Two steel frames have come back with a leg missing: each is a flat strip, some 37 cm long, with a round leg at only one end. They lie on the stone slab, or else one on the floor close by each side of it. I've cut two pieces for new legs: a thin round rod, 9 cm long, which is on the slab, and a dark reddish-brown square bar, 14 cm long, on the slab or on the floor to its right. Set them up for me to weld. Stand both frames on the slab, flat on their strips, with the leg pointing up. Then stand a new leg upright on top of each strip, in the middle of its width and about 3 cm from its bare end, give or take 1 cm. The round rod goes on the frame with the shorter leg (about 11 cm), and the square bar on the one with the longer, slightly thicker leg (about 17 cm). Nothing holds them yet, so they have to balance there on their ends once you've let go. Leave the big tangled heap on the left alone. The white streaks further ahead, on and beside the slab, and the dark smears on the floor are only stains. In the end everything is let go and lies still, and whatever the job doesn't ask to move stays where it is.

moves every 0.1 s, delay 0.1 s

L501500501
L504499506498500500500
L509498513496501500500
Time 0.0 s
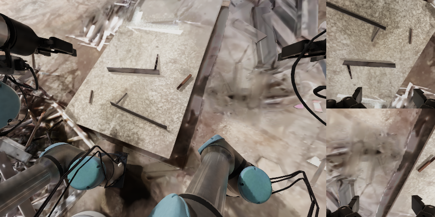C568 R595585323505588547400501508087 L411585336504587549400501507087

L516497522492501501500
L523497531489502501500
L531498541486503501500
L538501550483503501500
L545506559480503501500
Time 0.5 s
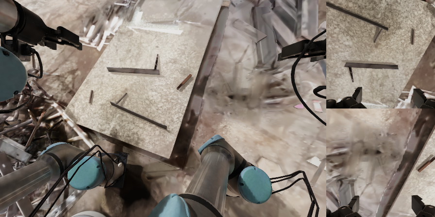C568 R595585323505588547400501508087 L417584345504592540400501509087

L551513567478503502500
L556521574476503502500
L561531579474503502500
L565542582473503502500
L568555583472503502500
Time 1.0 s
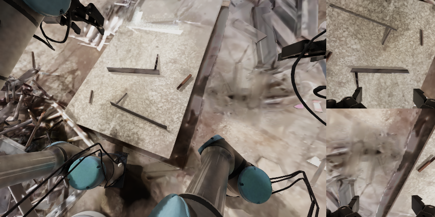C568 R595585323505588547400501508087 L433589366503599516401502512087

L569567582471502503500
L569579579470502503500
L553564559477501503500
L552573554477501503500
L551581549477500503500
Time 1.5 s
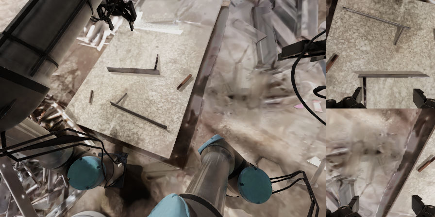C568 R595585323505588547400501508087 L452608388501599488401502513087

L553593548476500503500
L553604545475499503500
L551610538475499504500
L547611530475499504500
L541608522477499504500
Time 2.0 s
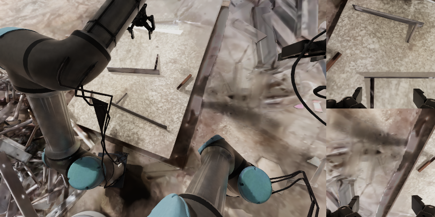C568 R595585323505588547400501508087 L468637402497593463401502512087

L535602515479498504500
L529592509482498503500
L524580505484498503500
L518565502488499502500
L513547500491499502500
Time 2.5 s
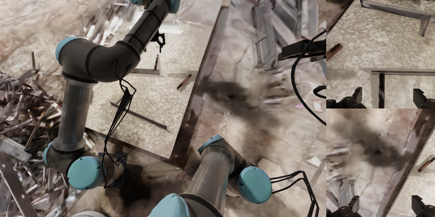C568 R595585323505588547400501508087 L477665406495584445401501510087

L508531499494500501500
L505518499497500501500
L503510499
L502505500
L501503500
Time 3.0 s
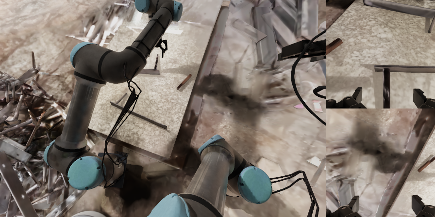C568 R595585323505588547400501508087 L479672405494581442401500510087

hold
hold
hold
hold
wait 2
L499504497500500500460
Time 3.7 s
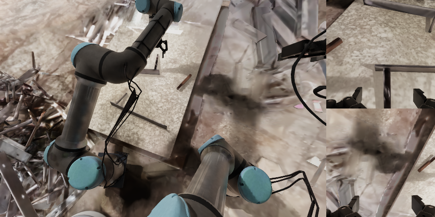C568 R595585323505588547400501508087 L479673405494581442401500510087

L499509493500500500460
L498513490499500500460
L498511490
L498512490500500500469
L498511490500500500484
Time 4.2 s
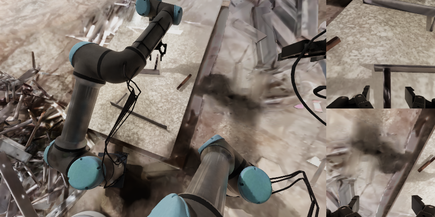C568 R595585323505588547400501508087 L479676403494581441401500510049

L498511490
L498511491
L499510491
L499509492
L499508493
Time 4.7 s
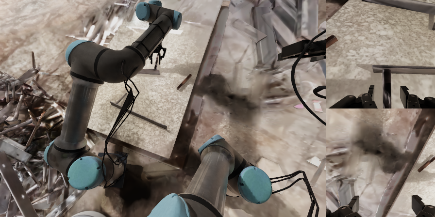C568 R595585323505588547400501508087 L478680401494581441401500510048

L499507493
L499506494
L499505494
L499503496
L500502496
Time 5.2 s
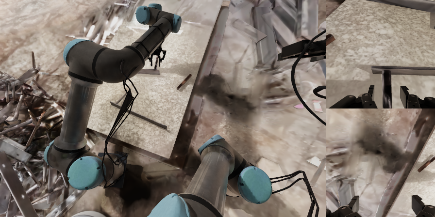C568 R595585323505588547400501508087 L478683399494581441401500510048

L500502497
L500502496
L500502497
L500502497
L500502497
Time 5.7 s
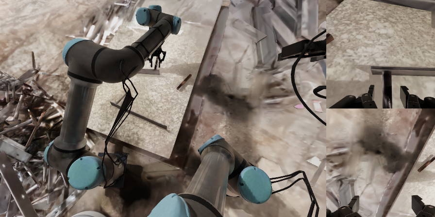C568 R595585323505588547400501508087 L478684398494581441401500510048

L499502497
L499502497
L499501497
L500501497
L500501497
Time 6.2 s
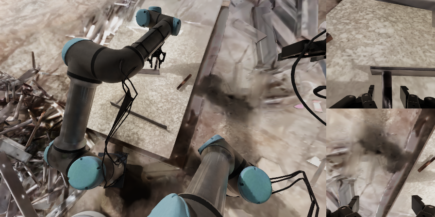C568 R595585323505588547400501508087 L477685397494581441401500510048

L500501497
L500501497
L500501497
L500501497
L500500498
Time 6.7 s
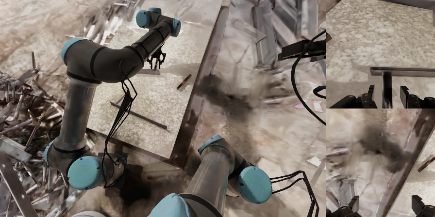C568 R595585323505588547400501508087 L477686397494581441401500510048

hold
hold
hold
hold
hold
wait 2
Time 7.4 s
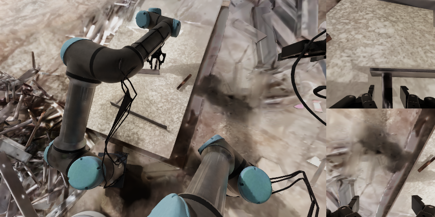C568 R595585323505588547400501508087 L477685396494581441401500510048

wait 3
L500500500500500500460
L500500500500500500460
L500500500500500500460
hold
L500500500500500500460
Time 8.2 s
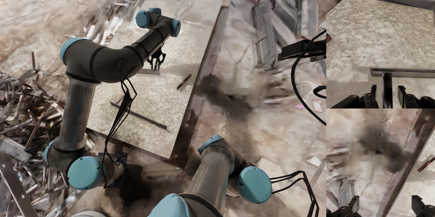C568 R595585323505588547400501508087 L477685396494581441401500510025

L500500500500500500475
L499500500500500500482
L500499500500500500482
L500499500500500500482
hold
L500498500
hold
L500497500505499499490
L500497501509499499490
L500496503517498498490
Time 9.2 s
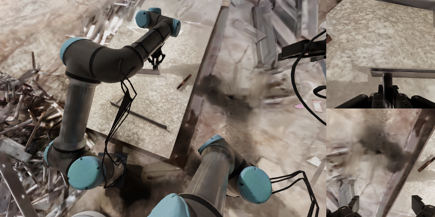C568 R595585323505588547400501508087 L477685396494582443400500510018

L500494504523497498490
L499493508527496498490
L499491511530494498490
L499491515531493498490
L499490519532491498490
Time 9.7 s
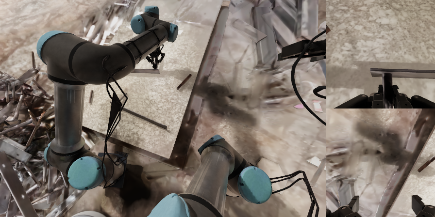C568 R595585323505588547400501508087 L477683399498594465400500506018

L498491522532490499490
L498492524531489499490
L498494519524492500490
L498494520523491500490
L498495521523491501490
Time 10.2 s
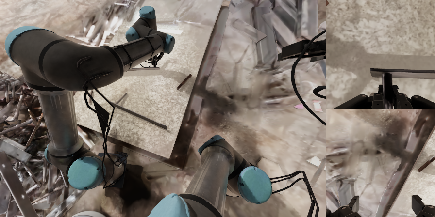C568 R595585323505588547400501508087 L477681405500600495400500496018

L498496518519492501490
L497496520521491502490
L497496521522491502490
L497497519519492502490
L497497520520491503490
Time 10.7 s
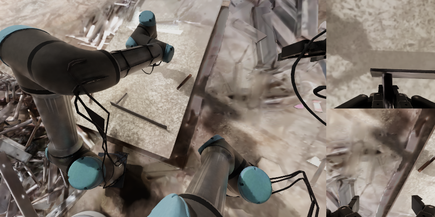C568 R595585323505588547400501508087 L476680411498599516401500487018

L496497520520491503490
L496498518519491503490
L496498518519492503490
L496498517519492503490
L496498517518492504490
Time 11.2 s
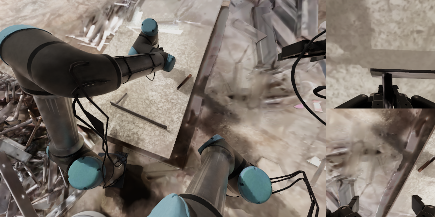C568 R595585323505588547400501508087 L474679417493593535402500479018

L497499514515494503490
L497501512514494504490
L497501511514494504490
L497502511514494504490
L497502511514494504490
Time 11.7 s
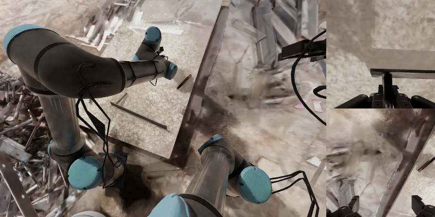C568 R595585323505588547400501508087 L473678421486586549404501472018

L497502509511496503490
L498502508511496503490
L498502507510496503490
L498502507511496504490
L498502506511496504490
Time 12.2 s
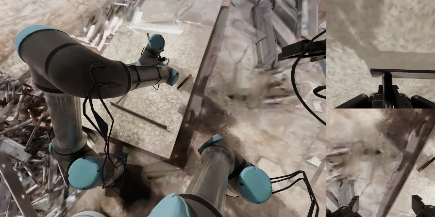C568 R595585323505588547400501508087 L473678423481579558405501468018

L498502506510497504490
L498502505509497503490
L498502505509497503490
L498502504510497504490
L498503504510497504490
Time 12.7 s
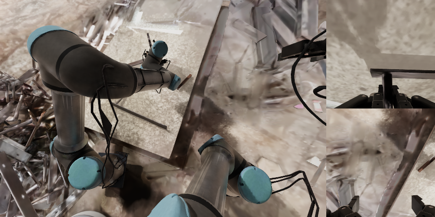C568 R595585323505588547400501508087 L472678425476572565406501465018

L498503504511497505490
L498503504511497505490
L499503503509498504490
L499503502512498505490
L499503501514498506490
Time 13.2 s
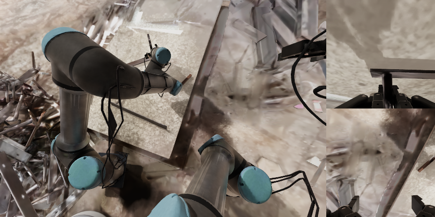C568 R595585323505588547400501508087 L472679427471563572407501462018

L500504501516498507490
L500504500516498507490
L500504499516498507490
L500503498512499505490
L500503498508499503490
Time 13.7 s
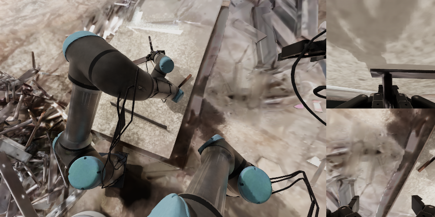C568 R595585323505588547400501508087 L472679427466549580408501460018

L500502498505499502490
L499502499
L499502499
hold
hold
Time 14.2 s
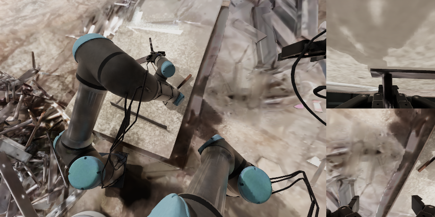C568 R595585323505588547400501508087 L472680427465545582408501460018

hold
hold
hold
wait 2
L500500500499500500530
L500500500499501500530
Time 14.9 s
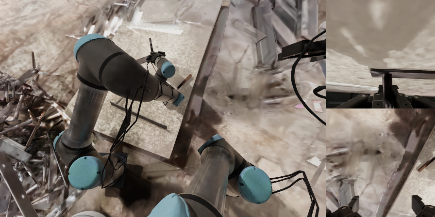C568 R595585323505588547400501508087 L472680427464545582408501460018

L500500500499500500530
L500500500500501500530
L500499500500500500528
L500499500500500500512
hold
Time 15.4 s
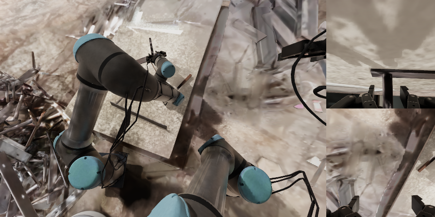C568 R595585323505588547400501508087 L472680426465545582408500460048

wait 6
L502497496
L504495491
L506492486
L508491483
L509489481
L509488480
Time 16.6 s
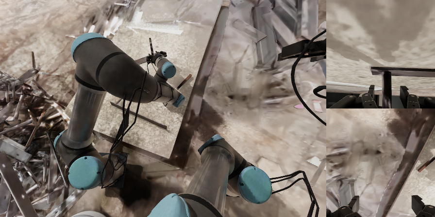C568 R595585323505588547400501508087 L473678423464545582408501460048

L509488480
L509487480
L509487480
L509487480
L509488482
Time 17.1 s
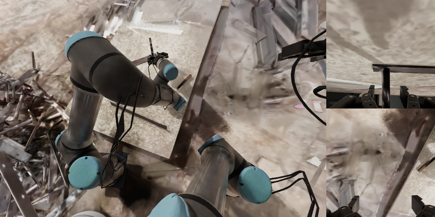C568 R595585323505588547400501508087 L475674417464545582408501460048

L507485485
L506482489
L504479492
L503478494
L503477495
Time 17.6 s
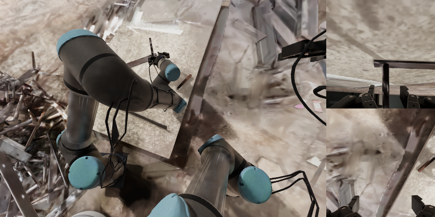C568 R595585323505588547400501508087 L477669414464545582408501460048

L503476495
L503477495
L502477496
L502476497
L501476498
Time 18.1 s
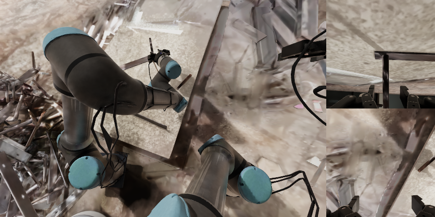C568 R595585323505588547400501508087 L478662413464545582408501460048

L501475499
L501475500
L501475500
L501475500
L501475500
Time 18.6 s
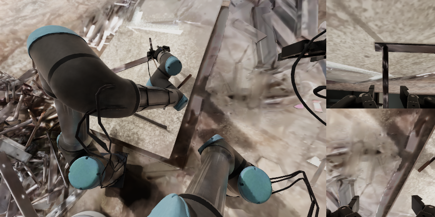C568 R595585323505588547400501508087 L477655412464545582408500460048

L501475500
L501475500
L501474500
L502474500
L502474500
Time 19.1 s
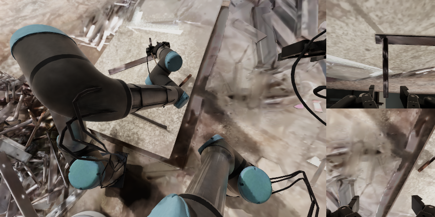C568 R595585323505588547400501508087 L477647412464545582408500460048

L502478500
L502478500
L501478501
L501477501
L501480501
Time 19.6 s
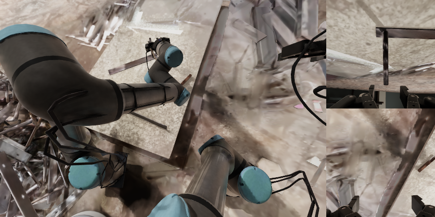C568 R595585323505588547400501508087 L478641412464545582408500460048

L501486500
L501491500
L501495500
L501497500
L501498500
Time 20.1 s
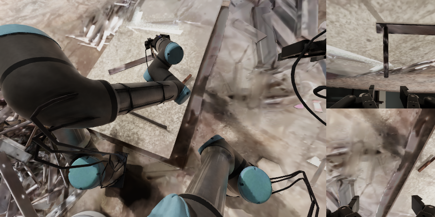C568 R595585323505588547400501508087 L478637412464545582408500460048

hold
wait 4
L499503500499501501500
L497509501495502503500
L492518501490503507500
L485530500482505512500
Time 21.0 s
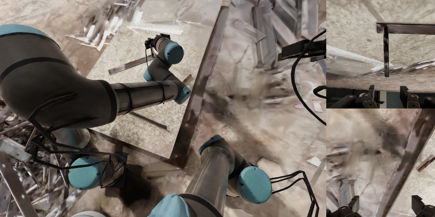C568 R595585323505588547400501508087 L478638412465547581408498461048

L477542498475507516500
L469553493467510520500
L460563486460512522500
L452569476453513523500
L444572465447515523500
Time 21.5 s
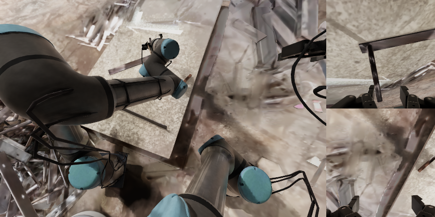C568 R595585323505588547400501508087 L470652411461563567408470475048

L437571452442515521500
L432567438439516518500
L430560425436515515500
L430550414435514510500
L433539406435512506500
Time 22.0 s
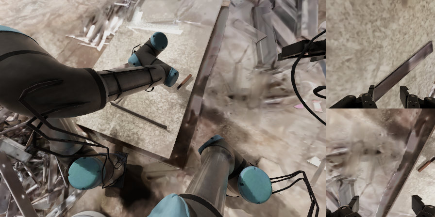C568 R595585323505588547400501508087 L450673394454584527416448517048

L437526401436510501500
L444513399439507497500
L452502401443505494500
L460493407448502492500
L468486416455500490500
